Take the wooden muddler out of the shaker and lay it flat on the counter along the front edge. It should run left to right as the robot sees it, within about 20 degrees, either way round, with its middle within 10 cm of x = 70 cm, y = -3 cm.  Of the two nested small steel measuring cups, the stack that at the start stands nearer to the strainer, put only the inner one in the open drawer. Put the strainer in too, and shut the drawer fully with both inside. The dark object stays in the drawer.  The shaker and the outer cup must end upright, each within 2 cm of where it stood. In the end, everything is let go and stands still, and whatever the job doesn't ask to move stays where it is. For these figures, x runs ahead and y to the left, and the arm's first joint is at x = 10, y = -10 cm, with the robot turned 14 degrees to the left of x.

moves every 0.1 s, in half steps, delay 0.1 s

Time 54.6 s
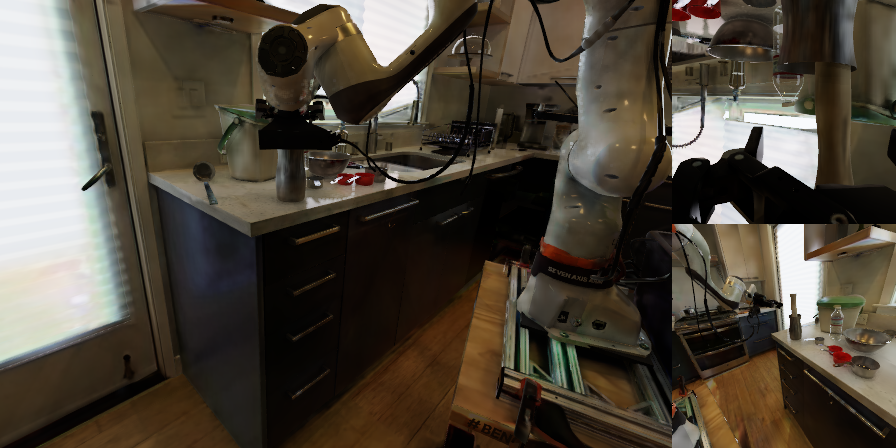C521 R471514458491531595401502489086e587443400

R480510499
R489506501
R497500503
hold
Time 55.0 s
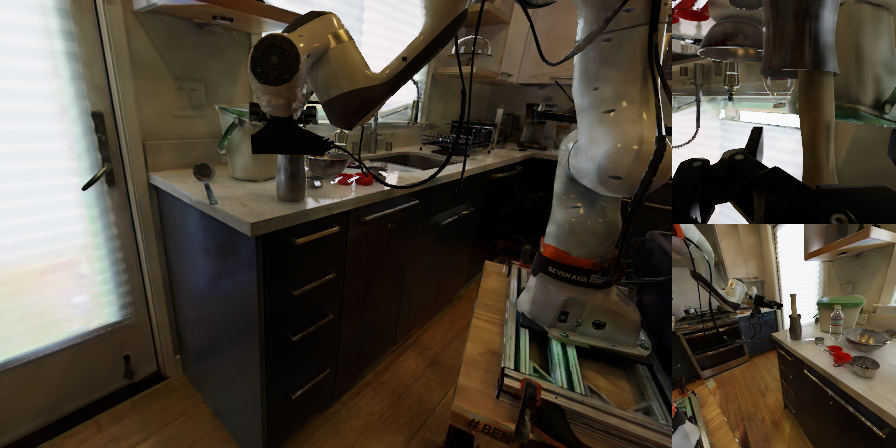C521 R468516457489530595401500489086e584444400

R504496499
R504496499
R505498497
R504498499
R504498499
R504498499
R504498499
R504498499
R504498499
R504498499
R504498499
R504500499
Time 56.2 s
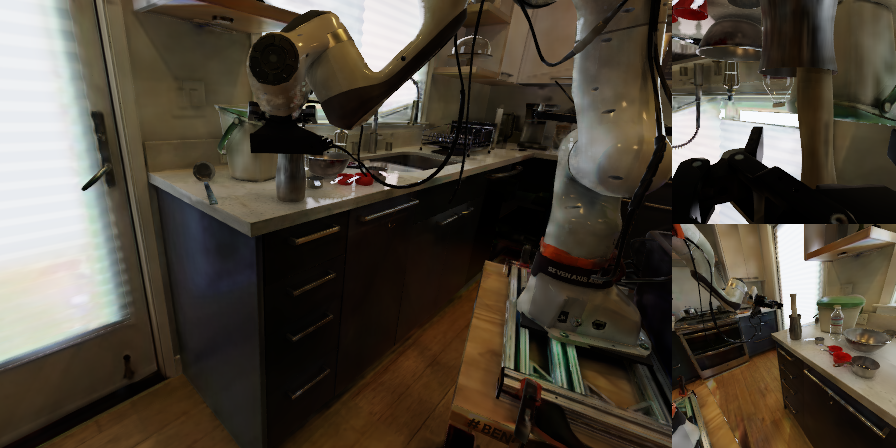C521 R468515457489529595401500489086e584444400

R504502499
R504502499
hold
hold
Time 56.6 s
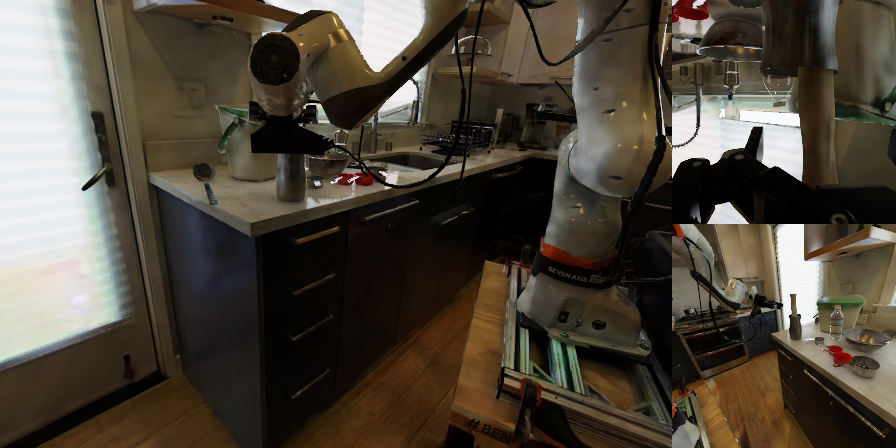C521 R468515457489529595401500489086e584444400

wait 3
R501510527
R504520557
R503522561
R496526569
